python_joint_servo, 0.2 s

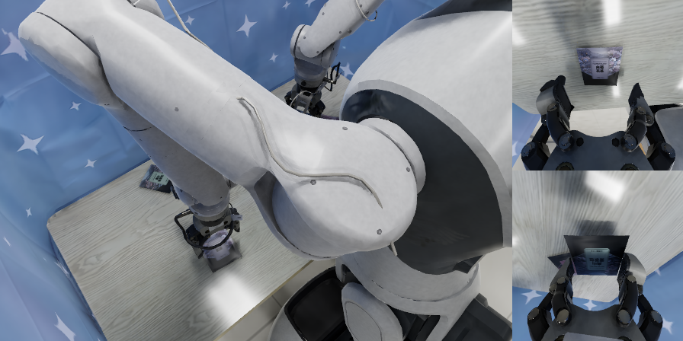R joints 24 -75 -58 -93 -27 -28 25, 385 -133 67, 0 4 -100, 91 42 2, 75. L joints -32 -69 82 -122 -65 16 3, 240 263 61, 1 1 -100, -15 -99 -1, 92. Camera -101 425 833, 45 -37 -81, -63 -78 0
right.servo_j([0.414, -1.311, -1.016, -1.623, -0.473, -0.494, 0.429])
right.gripper.move(0.075)
left.servo_j([-0.559, -1.196, 1.437, -2.135, -1.134, 0.285, 0.060])
left.gripper.move(0.092)

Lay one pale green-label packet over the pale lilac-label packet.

right.servo_j([0.407, -1.286, -0.975, -1.727, -0.192, -0.273, 0.596])
right.gripper.move(0.060)
